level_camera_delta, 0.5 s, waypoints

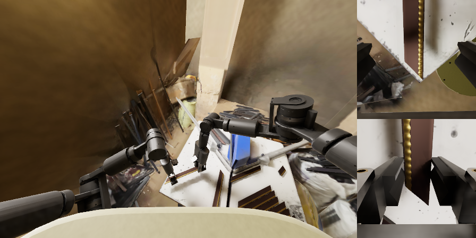R 128 683 406, 0 100 0, -38 0 92, 28. L -34 645 337, 16 98 7, 40 0 -92, 78. Base. Camera 840, 0 60 80, 100 -1 0

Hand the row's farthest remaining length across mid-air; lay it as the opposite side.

R502491501500500500490 L500500500500500500479
